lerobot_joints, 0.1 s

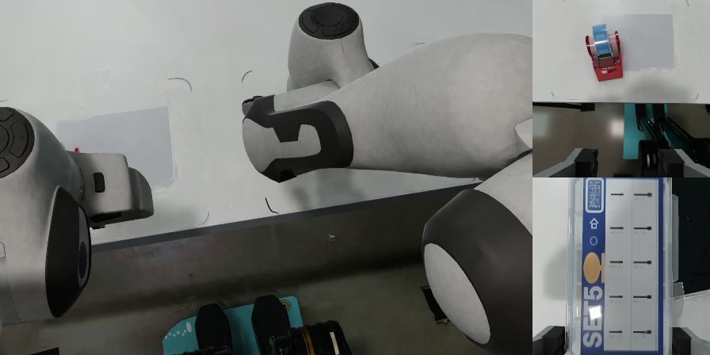R joints 21 43 -7 -104 9 146 67, 624 -93 50, 0 0 -100, -23 -97 0, 72. L joints 0 5 -2 -146 2 162 42, 496 237 180, 21 0 -98, 1 -100 0, 41. Camera 122 71 905, 48 -9 -87, -18 -98 0
{"right_j1.pos": 21.0, "right_j2.pos": 42.6, "right_j3.pos": -6.8, "right_j4.pos": -103.7, "right_j5.pos": 8.6, "right_j6.pos": 145.7, "right_j7.pos": 66.7, "right_grip.pos": 92, "left_j1.pos": 0.0, "left_j2.pos": 4.6, "left_j3.pos": -1.6, "left_j4.pos": -146.2, "left_j5.pos": 1.8, "left_j6.pos": 162.4, "left_j7.pos": 41.6, "left_grip.pos": 53}

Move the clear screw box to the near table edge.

{"right_j1.pos": 24.9, "right_j2.pos": 44.5, "right_j3.pos": -9.2, "right_j4.pos": -100.8, "right_j5.pos": 11.5, "right_j6.pos": 144.3, "right_j7.pos": 80.3, "right_grip.pos": 83, "left_j1.pos": 0.0, "left_j2.pos": 4.6, "left_j3.pos": -1.6, "left_j4.pos": -146.2, "left_j5.pos": 1.8, "left_j6.pos": 162.4, "left_j7.pos": 41.6, "left_grip.pos": 54}
